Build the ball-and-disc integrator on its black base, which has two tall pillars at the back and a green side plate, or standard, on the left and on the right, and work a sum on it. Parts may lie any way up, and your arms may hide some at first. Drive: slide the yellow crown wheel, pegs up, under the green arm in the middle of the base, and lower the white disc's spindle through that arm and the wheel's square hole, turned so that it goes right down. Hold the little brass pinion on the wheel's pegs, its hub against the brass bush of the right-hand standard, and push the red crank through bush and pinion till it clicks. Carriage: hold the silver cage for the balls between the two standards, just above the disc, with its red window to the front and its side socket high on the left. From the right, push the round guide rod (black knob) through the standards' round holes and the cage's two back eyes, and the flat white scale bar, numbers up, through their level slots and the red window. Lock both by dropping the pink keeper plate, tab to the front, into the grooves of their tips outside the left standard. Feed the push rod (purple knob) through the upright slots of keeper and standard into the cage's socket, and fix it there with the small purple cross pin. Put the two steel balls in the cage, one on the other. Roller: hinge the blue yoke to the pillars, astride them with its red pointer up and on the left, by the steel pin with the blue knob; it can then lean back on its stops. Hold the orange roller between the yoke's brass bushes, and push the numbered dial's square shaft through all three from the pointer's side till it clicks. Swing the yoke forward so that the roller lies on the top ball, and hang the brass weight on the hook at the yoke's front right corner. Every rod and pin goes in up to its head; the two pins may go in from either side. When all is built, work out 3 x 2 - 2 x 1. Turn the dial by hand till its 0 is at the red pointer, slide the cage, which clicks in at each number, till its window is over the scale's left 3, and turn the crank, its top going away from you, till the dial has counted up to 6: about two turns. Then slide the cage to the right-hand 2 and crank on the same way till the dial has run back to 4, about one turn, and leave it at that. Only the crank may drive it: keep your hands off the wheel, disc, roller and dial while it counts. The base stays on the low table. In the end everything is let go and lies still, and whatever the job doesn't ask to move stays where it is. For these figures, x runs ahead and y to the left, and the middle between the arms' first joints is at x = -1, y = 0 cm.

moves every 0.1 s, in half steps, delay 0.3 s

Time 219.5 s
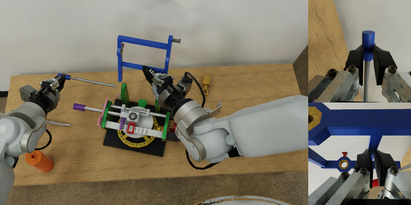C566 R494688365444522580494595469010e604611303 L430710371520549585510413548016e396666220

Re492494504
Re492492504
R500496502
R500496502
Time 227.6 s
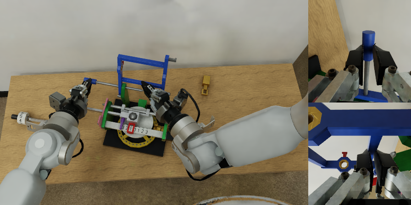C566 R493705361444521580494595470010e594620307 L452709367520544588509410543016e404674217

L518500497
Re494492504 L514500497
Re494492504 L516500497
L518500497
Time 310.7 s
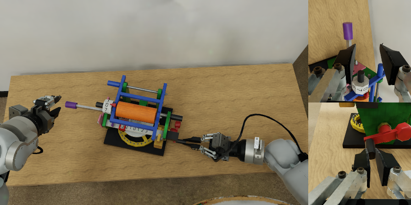C566 R526737324406527521522500598014e626674234 L433698343515570569514429569036e403672208

R503468520
R505472526
R506476532
R508484536
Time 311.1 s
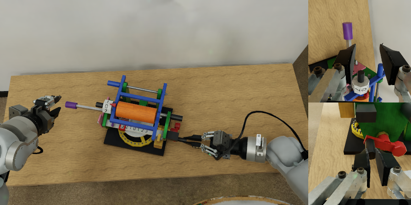C566 R526733325406527520521500598014e627672235 L433698343515570569514429569036e403672208

R508492538
R508502534
R509510530
R507516524
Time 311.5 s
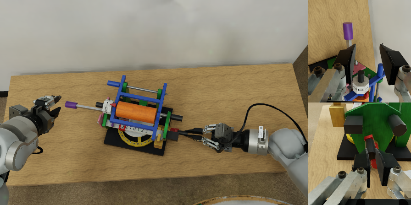C566 R527730330406527520521499598014e627672237 L433698343515570569514429569036e403672208

R507522522
R505526516
R503528512
R502530504
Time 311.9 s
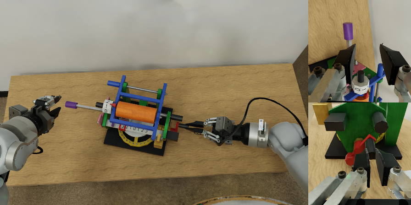C566 R528732336406526521522499598014e624674241 L433698343515570569514429569036e403672208

R502530498
R500530492
R499528486
R497526480
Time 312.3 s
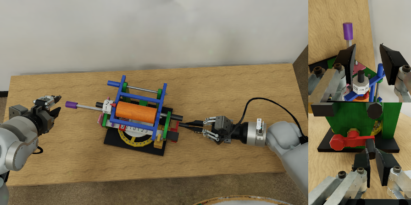C566 R529737338406526522522499598014e621676244 L433698343515570569514429569036e403672208

R495524476
R493516472
R492512468
R492504468
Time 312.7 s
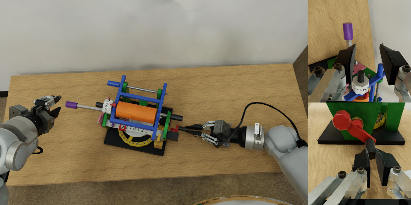C566 R529742335406527522522499598014e620677243 L433698343515570569514429569036e403672208

R492498466
R491490470
R491484472e511498473
R493478476e511496475
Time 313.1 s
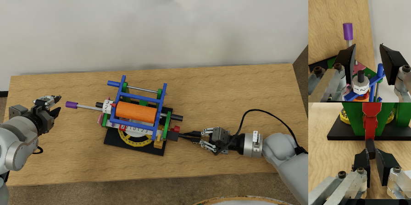C566 R528744331406527522522499597014e621677239 L433698343515570569514429569036e403672208

R495474480
R497470486
R496468490
R498466498
